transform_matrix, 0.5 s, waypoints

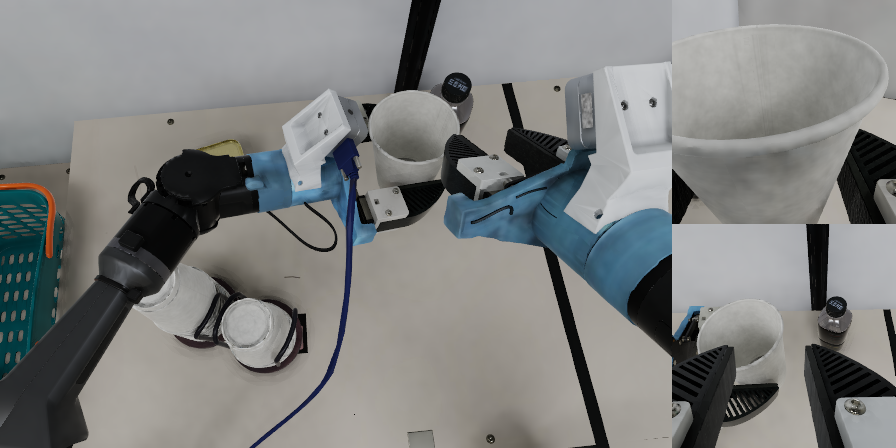R 340 -188 365, 79 19 -59, 10 -98 -18, 44. L 390 -152 257, 17 -96 -23, -98 -19 9, 74. Camera 166 -40 720, 32 -3 -95, -11 -99 -1
right matrix: 0.609 0.102 0.787 0.340 -0.083 -0.978 0.191 -0.188 0.789 -0.182 -0.587 0.365; gripper: 0.044
left matrix: 0.131 -0.977 0.169 0.390 -0.209 -0.194 -0.959 -0.152 0.969 0.091 -0.229 0.257; gripper: 0.074

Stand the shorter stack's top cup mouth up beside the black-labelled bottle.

right matrix: 0.603 0.088 0.793 0.344 -0.084 -0.981 0.173 -0.190 0.793 -0.171 -0.584 0.366
left matrix: 0.051 -0.985 0.167 0.389 -0.227 -0.175 -0.958 -0.152 0.972 0.011 -0.233 0.259; gripper: 0.063
